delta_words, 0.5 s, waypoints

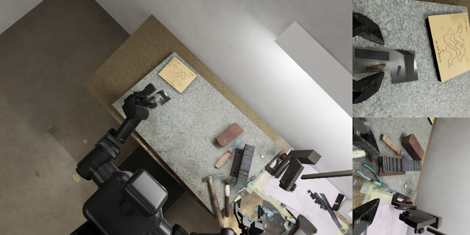R 408 1226 -237, 30 58 76, 93 -2 -36, 95. L -139 1403 354, 36 90 24, 56 -1 -83, 66. Camera 1407, 1 99 16, 100 -1 0

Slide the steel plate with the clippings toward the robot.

L up 10 near 2 tipnear 1 close 26
